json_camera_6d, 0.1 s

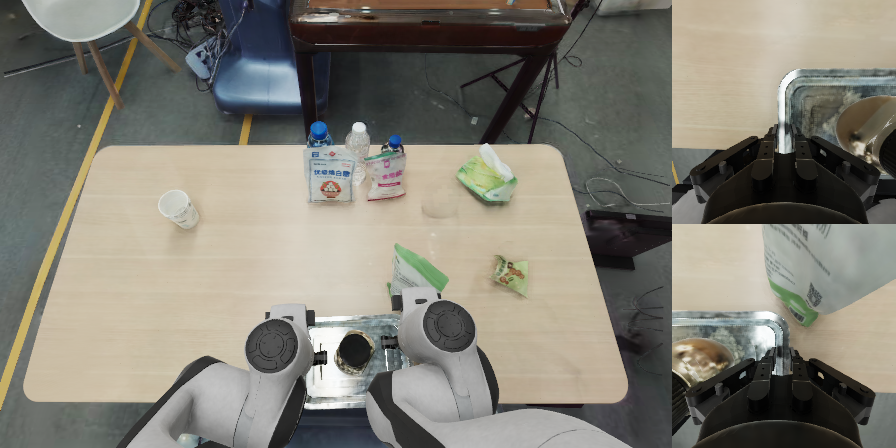R 156 262 785, 1 38 92, 100 -4 0, 20. L -80 295 772, 1 41 91, 100 -4 0, 19. Camera 895, -1 -40 -92
{"right": {"position": [0.156, 0.262, 0.785], "rotation": [-0.040, -0.922, 0.384, 0.999, -0.041, 0.004], "gripper": 0.020}, "left": {"position": [-0.080, 0.295, 0.772], "rotation": [-0.043, -0.910, 0.413, 0.999, -0.045, 0.005], "gripper": 0.019}}

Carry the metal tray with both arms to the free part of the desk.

{"right": {"position": [0.120, 0.245, 0.778], "rotation": [-0.038, -0.918, 0.395, 0.999, -0.039, 0.007], "gripper": 0.000}, "left": {"position": [-0.117, 0.280, 0.762], "rotation": [-0.041, -0.918, 0.394, 0.999, -0.040, 0.011], "gripper": 0.000}}
